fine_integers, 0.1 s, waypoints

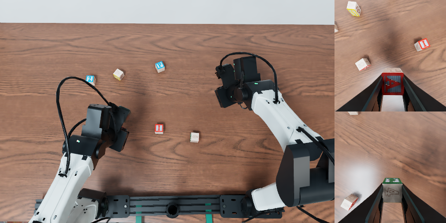R 379 -175 109, 39 18 -90, 42 -91 0, 30. L 238 185 114, 41 -19 -89, -40 -91 0, 30. Camera 27 24 892, 34 0 -94, 0 -100 0
37899,-17476,10886,-29022,-6435,-6496,2998,23848,18500,11352,28993,-6112,6886,2999

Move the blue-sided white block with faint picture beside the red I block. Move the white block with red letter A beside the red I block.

37577,-10608,10162,-28367,-8324,-6067,4,20937,12309,9987,28595,-7812,6021,56
